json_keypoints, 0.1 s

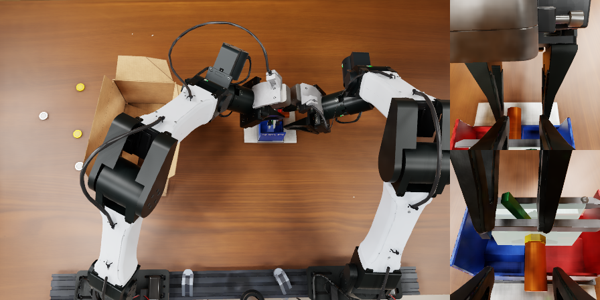R 381 -133 50, -1 81 -58, 100 -1 -4, 44. L 379 -102 96, -3 -83 -56, -100 3 0, 24. Camera 32 32 908, 30 -1 -95, -2 -100 0
{"right": {"points": [382.1, -230.6, 119.8, 348.7, -132.7, 51.0, 412.5, -133.4, 48.7]}, "left": {"points": [382.1, -2.1, 162.5, 357.0, -101.1, 95.7, 400.9, -102.5, 95.6]}}

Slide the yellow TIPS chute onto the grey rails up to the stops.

{"right": {"points": [382.8, -262.0, 167.0, 350.2, -166.3, 91.9, 426.4, -175.4, 86.6]}, "left": {"points": [392.5, 6.4, 158.1, 369.7, -92.9, 91.1, 413.5, -93.6, 91.4]}}
